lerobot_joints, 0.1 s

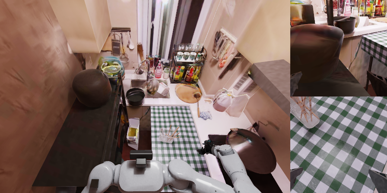R joints -35 30 -1 -100 61 6 43, 248 -498 195, 47 29 -83, 50 -86 -1, 82. L joints 159 -57 -136 -108 -48 -15 -45, 254 400 204, 89 -38 -26, -40 -92 -3, 83. Camera -101 -3 1234, 66 -2 -75, 0 -100 2
{"right_j1.pos": -34.7, "right_j2.pos": 29.9, "right_j3.pos": -1.1, "right_j4.pos": -100.0, "right_j5.pos": 61.3, "right_j6.pos": 6.2, "right_j7.pos": 43.3, "right_grip.pos": 99, "left_j1.pos": 159.3, "left_j2.pos": -57.1, "left_j3.pos": -135.6, "left_j4.pos": -108.5, "left_j5.pos": -47.7, "left_j6.pos": -14.5, "left_j7.pos": -45.0, "left_grip.pos": 100}

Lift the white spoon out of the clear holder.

{"right_j1.pos": -34.7, "right_j2.pos": 29.9, "right_j3.pos": -1.1, "right_j4.pos": -100.0, "right_j5.pos": 61.3, "right_j6.pos": 6.2, "right_j7.pos": 43.3, "right_grip.pos": 99, "left_j1.pos": 158.8, "left_j2.pos": -56.9, "left_j3.pos": -134.9, "left_j4.pos": -108.6, "left_j5.pos": -47.8, "left_j6.pos": -14.3, "left_j7.pos": -44.8, "left_grip.pos": 100}
